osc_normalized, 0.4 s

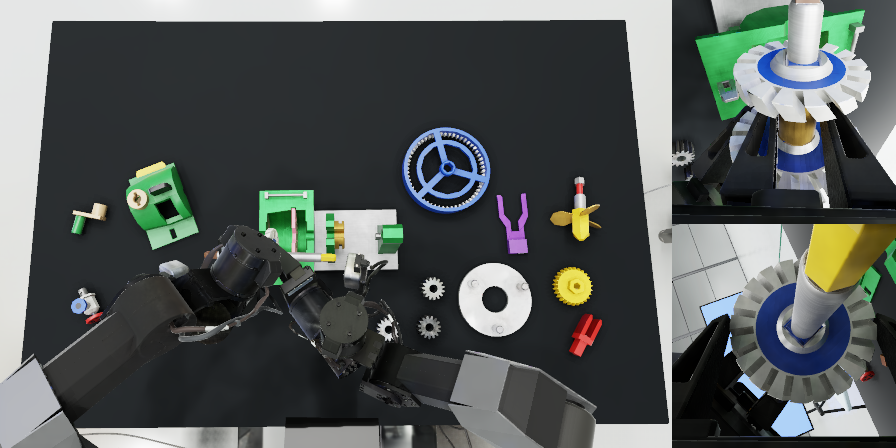R 365 96 192, 73 59 -34, -38 -6 -92, 84. L 368 127 190, 41 -8 -91, 91 0 41, 22. Camera 325 3 853, 14 0 -99, 0 -100 0

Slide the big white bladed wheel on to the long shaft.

[0.003, -0.012, -0.002, -0.007, 0.006, -0.008, -1.00, 0.006, 0.014, 0.002, 0.005, -0.005, 0.017, 1.00]
